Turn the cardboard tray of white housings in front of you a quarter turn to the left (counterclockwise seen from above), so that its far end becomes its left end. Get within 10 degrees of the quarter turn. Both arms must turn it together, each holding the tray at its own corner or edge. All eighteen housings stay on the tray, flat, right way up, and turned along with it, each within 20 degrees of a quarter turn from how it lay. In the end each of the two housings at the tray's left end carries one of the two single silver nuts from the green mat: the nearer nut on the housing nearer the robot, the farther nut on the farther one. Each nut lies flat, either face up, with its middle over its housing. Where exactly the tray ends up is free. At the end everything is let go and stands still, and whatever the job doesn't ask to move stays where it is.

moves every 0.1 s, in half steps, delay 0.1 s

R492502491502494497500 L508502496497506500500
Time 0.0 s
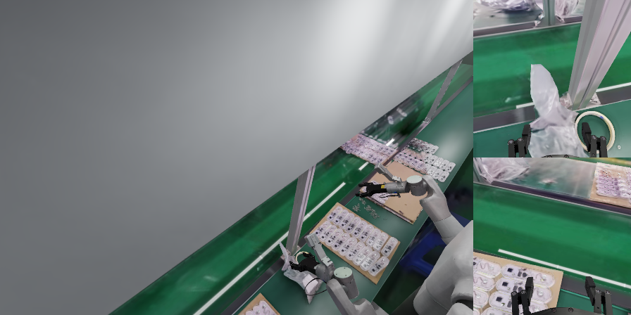C538 R665739481432557546554496584071e742735388 L564752389461562567586499551070e621736277

R485504483502490494500 L516504492496512502500
R466510459505476486493 L536508480490526503491
R451512442510464480492 L550512471485536503491
R438518427512454474487 L562514459481546505484e417412414
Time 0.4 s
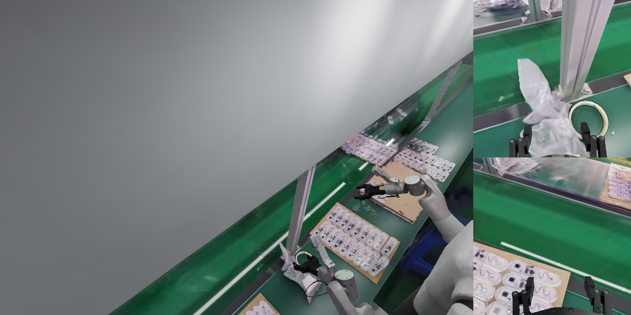C538 R661740478431559541546493588069e744734390 L568753387467564569590500543068e618733273

R432520420513448470491 L571516456480552507489e408392417
R428518420516446469488 L571522451477554510484
R428518422518446471492 L575522452477554507490
R428520422515446471487 L573520450477554507485
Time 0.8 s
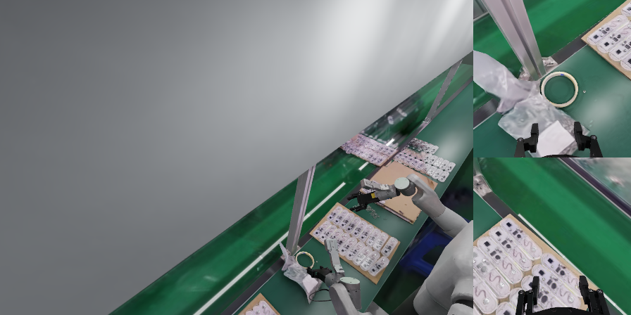C538 R646746459433572520505478597053e749727404 L584756379492574567600508504047e600712258

R429518425515448471491 L572518452478554509489e435398490
R428518427516448472487 L572518452478556509473e442412503
R425518427516446472492 L569516452478556509478
R425520427516446472488e411442586 L570514455480554507487
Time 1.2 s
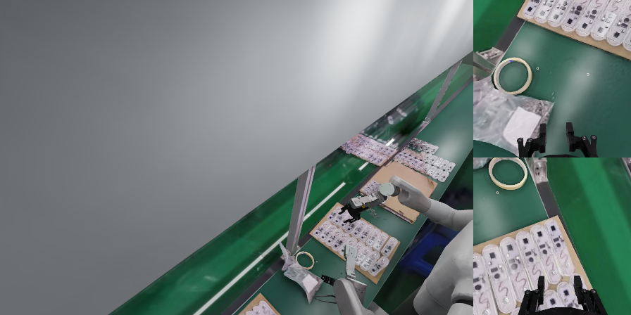C538 R632752442446584503463473589038e740720420 L599761369512584554592510463022e588695256

R420520426517446475491e397438575 L572512459481554505500
R424524434518448473481 L573512460481554505500
R424526432516448472485 L574510463481554505500
R423532426515446474491 L563508470485544503500
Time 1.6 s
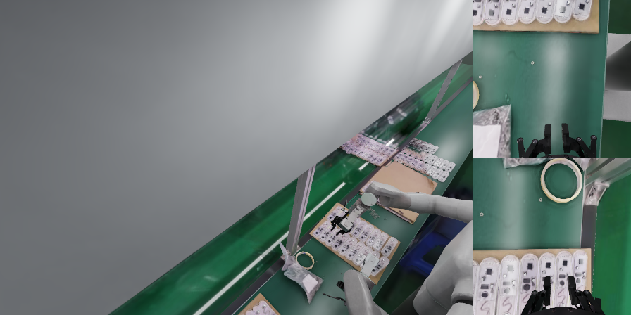C538 R619759426465593495428477565020e719710431 L614764358525591532571505429015e583693261

R423536426515446474500e358436502 L551504479490534503500
R428544430516446472500e354432484 L535502487493524502500
R428546440518446473500 L523500493496516499500
R442544448514456478500 L510500497500508500500
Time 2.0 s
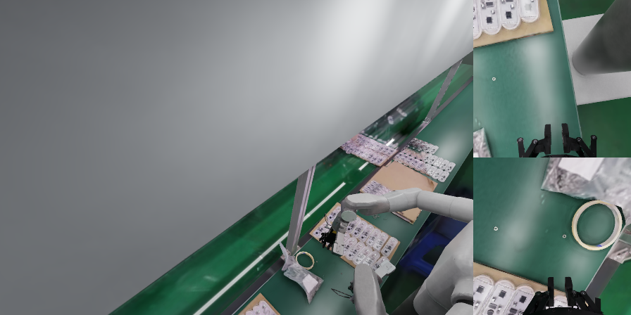C538 R607767413484599494407487535015e695701431 L623766354529594519554500416015e581697267

R455542453512466481500 Le490488507
R474530472507478488500e433468456 Le490486507
R483518479505486491500e455468470
R489506504505494496500
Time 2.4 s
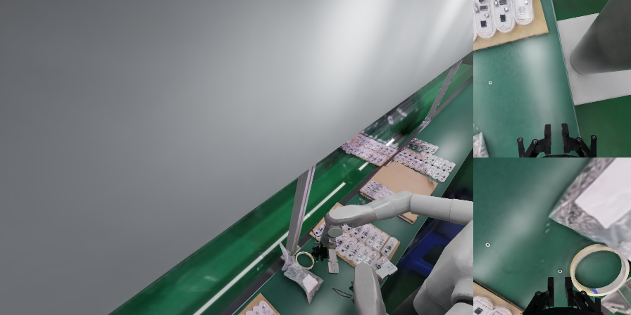C538 R598777403499600498400499509015e675695420 L624766353529594518552500414015e580696268

R494500501
hold
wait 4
R503512502
R505522504
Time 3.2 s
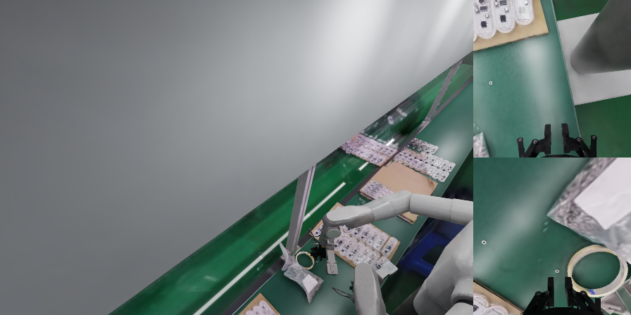C538 R597777403500600500400500507015e673693418 L624766354529594518551500414015e580696268

R508520503
R506518502e494488501
R502518501e490482500
R498514509
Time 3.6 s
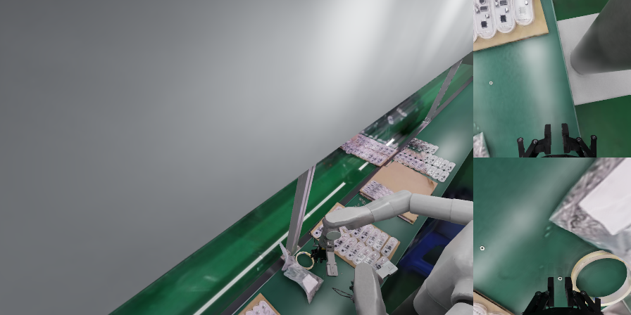C538 R598780402500600498400500507015e673694418 L624766354529594518551500414015e580696268

R498510503
R498512499
R500514497
R500516497e492492494
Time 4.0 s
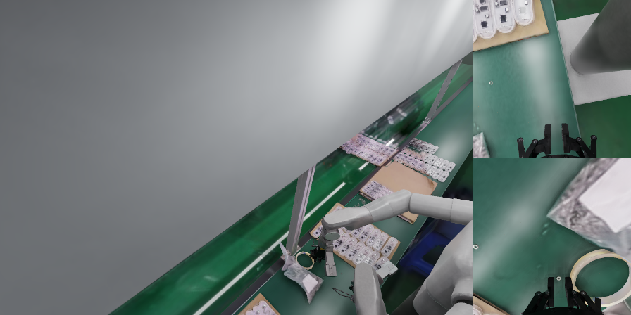C538 R598783404500600500400500507015e672692417 L624766354529594518551500414015e580696268

R500512497e491488495
R499502504
hold
hold
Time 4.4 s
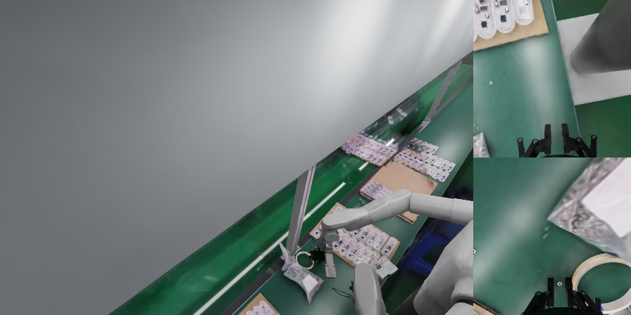C538 R598785404500600500400500507015e671691417 L624766354529594518551500414015e580696268

hold
R498506499500500500495
R500510500500500500495
R501510498500500500495
R501506498
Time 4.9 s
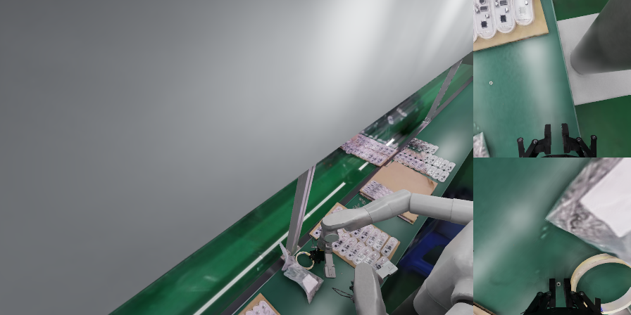C538 R597785404500600500400500507010e671691416 L624766354529594518551500414015e580696268

R501504498
R501504498500498500495
R501504498500498500495e496492499
R503504500501500498495e496492499
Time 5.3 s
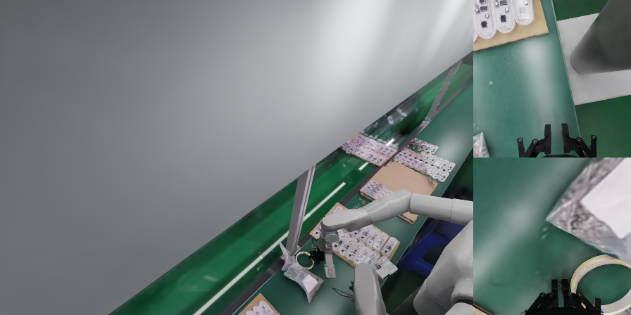C538 R597786404499600500400499507005e671692416 L624766354529594518551500414015e580696268

hold
hold
R503502500500500500504
hold
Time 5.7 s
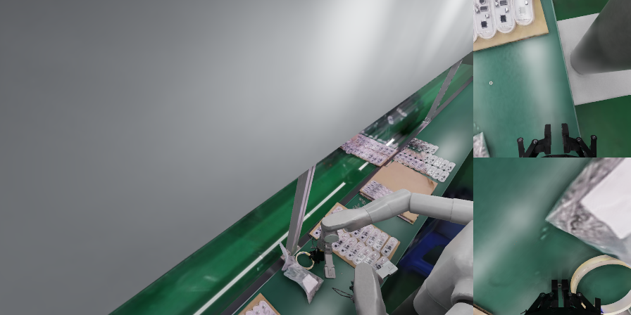C538 R597786404500600500400500507005e670691416 L624766354529594518551500414015e580696268

hold
hold
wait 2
R503492500498502499507
R503480500498506499500
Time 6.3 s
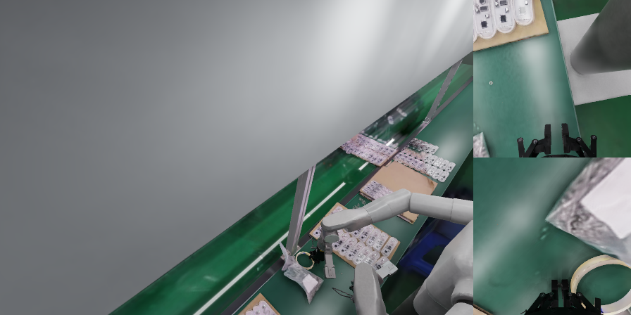C538 R597786404500600500400499507005e670691416 L624766354529594518551500414015e580696268

R511458519500516500500
R515440537500522503500
R537444576500530503500
R555454603500536503500
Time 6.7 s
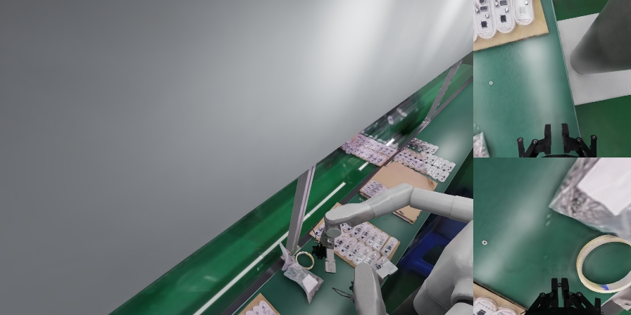C538 R601780406501600500401501517005e673688421 L624766354529594518551500414015e580696268

R567468622502540501500e575464573 Le492490507
R569474621500542500500e575464563 Le491488508
R569482626503540500500
R569486624502540501500
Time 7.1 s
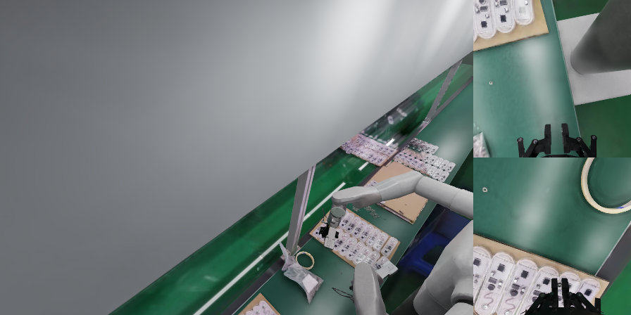C538 R615773430501600500411501545006e689682436 L624766354529594518551501414015e579694268

R570492619500542503500
R570494619500542503500
R568500612500540500500 L502502514498502503500
R566504608500538500500 L499504527497504508500
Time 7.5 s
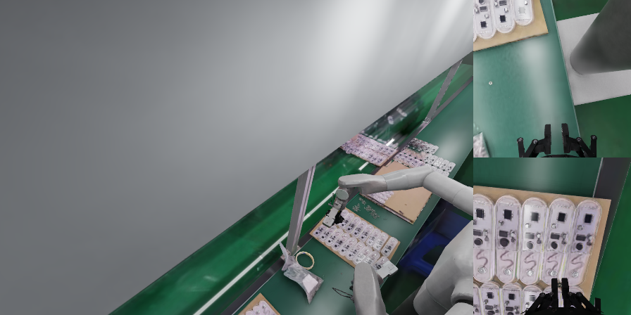C538 R629772453501600500427500568006e702680443 L624766354529594517551500414015e579695270

R557508597500534503500 L498510562495512514500
R553510589500532503500 L496514588490516520500e468530647
R544514571500528500500e515498504 L500520616491522525500e470508694
R537516561500524500500e504498501 L491528630490526533500
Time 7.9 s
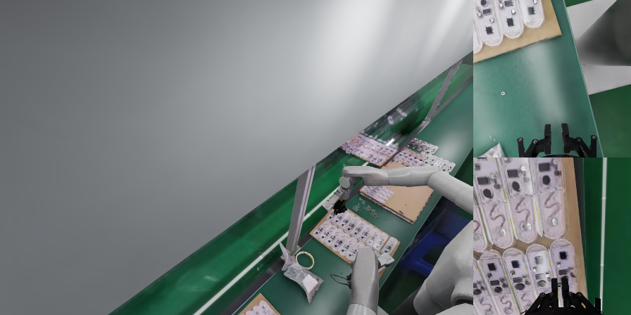C538 R641775471500600500444500583006e710681445 L624769366520598509544500410015e576702290

R525520547503516500500 L493532611489522527500
R516524532502514501500 L494534586490518523500
R509524512499510502500 L494528551495512516500e513470588
R500516503499506502500 L495520529497508510500e507472556
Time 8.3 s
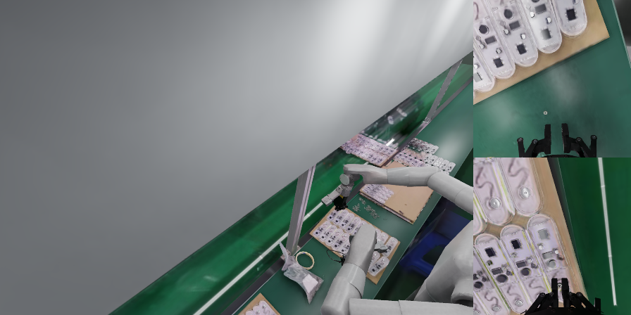C538 R646779479500600501454500589006e710682444 L623776385504600501530500405015e576700320

R494506501 L492510514498504506500
R493500500 L495504506
R494498501
R496498499
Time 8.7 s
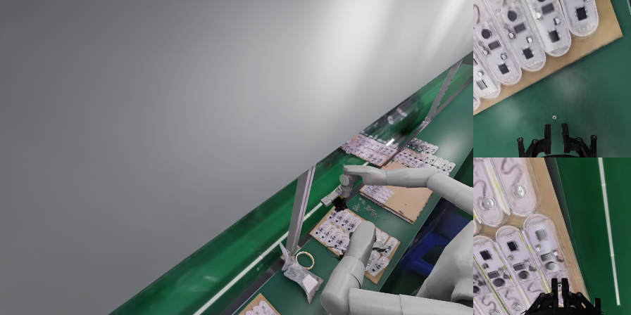C538 R646781479500600500456500590006e709684444 L622777388501600500528500404015e577697326

R496498499
R496498499
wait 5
R500498500500500500514
R500498500500500500505 L500502500
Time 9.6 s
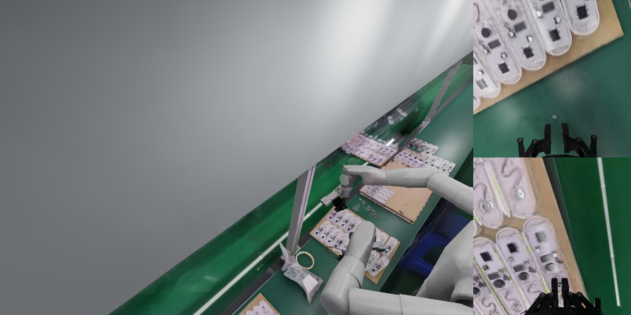C538 R646781479500600500456500590006e709684444 L622778388500600500528500404015e577697326

R499496502 L500506500
R499494502 L500510500e497478513
R503482500500502500500 L501512498e495474516
R505470496500504500500 L490508503
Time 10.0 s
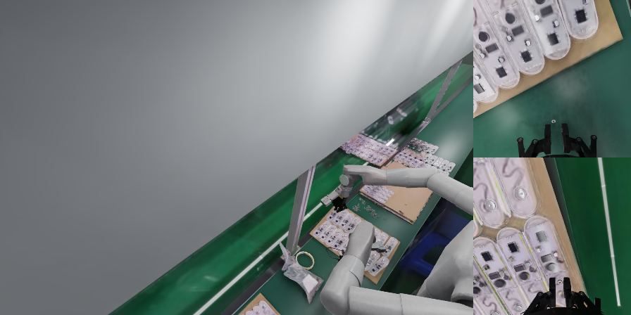C538 R646780479500600500456500590011e711683444 L623779388501600500528499404015e577696327

R531464479500510500500 L496510502
R559462459500514500500 L500510500
R588470441500516500505 L501512498e500484513
R602478432502518501506 L501512498e499480514
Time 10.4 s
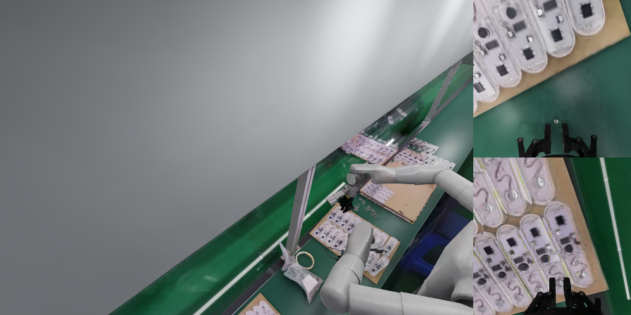C538 R654774473500600500464500593011e722680446 L623781388501600500528500404015e577694329

R611488424500518500519 L493508502
R614494421498518499516 L497510500
R612498420497518500511 L500510500
R615502419497520500500 L501510498
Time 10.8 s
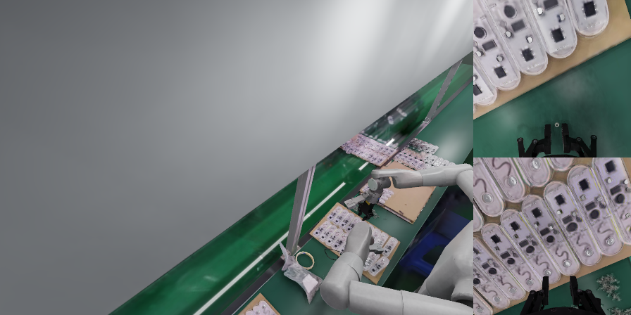C538 R674771458499600501477499597029e747678443 L622783389500600500528500404015e577692330

R618506419498520499500 L501508498e501492508
R617508416498520496500 L501508498e500490510
R619510415498520496500 L497504500
R620512416498520496500 L497504500
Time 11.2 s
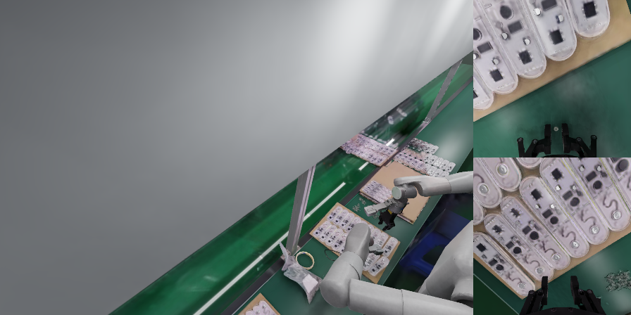C538 R695771443499600501491499600031e767675433 L622784388501600500528500404015e577691331

R605514429498516496500 L500504500
R585516445498512496500 L500504500
R554518463498508499500 L501504498
R533520477498506499500
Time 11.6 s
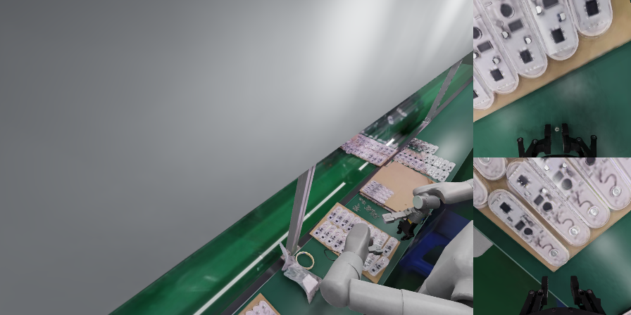C538 R711773432499600501501499600031e778666425 L622785389500600500528500404015e577691331

R513512490
R506506495
hold
hold
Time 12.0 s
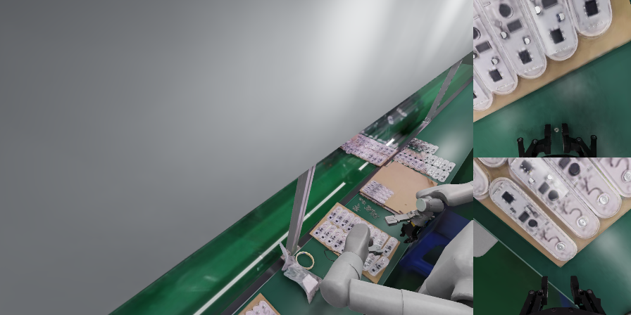C538 R715775429499600500504500600031e779664423 L622785388500600500528500404015e577691331

hold
hold
L500504500
L500506500
L500504500
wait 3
L500504500499500502495
L500506500499500502495
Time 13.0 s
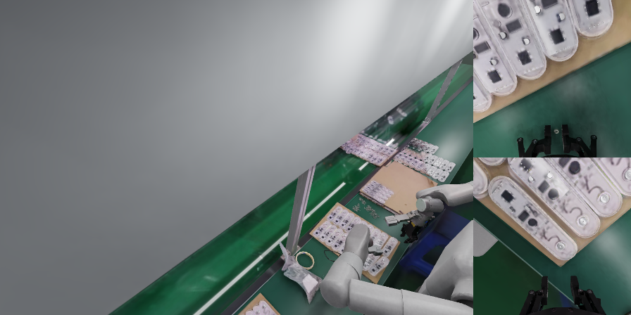C538 R715776429500600500504500600031e779664423 L622786389500600500528500404014e577692331

L498506499500500500495
L498504499
L498504499500498500495
L498504499500498500495
